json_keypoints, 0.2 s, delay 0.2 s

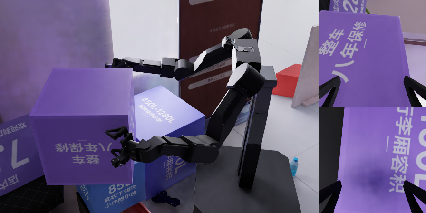R 671 21 930, 26 96 5, 10 2 -99, 100. L 542 550 934, 92 -37 -11, 13 3 99, 100. Camera 202 1562 1825, 12 -82 -56, -99 -14 0
{"right": {"points": [639.6, -94.9, 925.0, 664.8, 19.6, 989.9, 677.2, 22.0, 871.1]}, "left": {"points": [431.6, 594.2, 947.6, 550.2, 551.7, 993.3, 534.4, 548.4, 874.8]}}

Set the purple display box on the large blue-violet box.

{"right": {"points": [640.6, -55.7, 923.1, 665.7, 58.6, 988.4, 677.7, 61.5, 869.8]}, "left": {"points": [452.4, 565.9, 943.0, 570.9, 522.9, 988.6, 555.2, 519.8, 870.4]}}
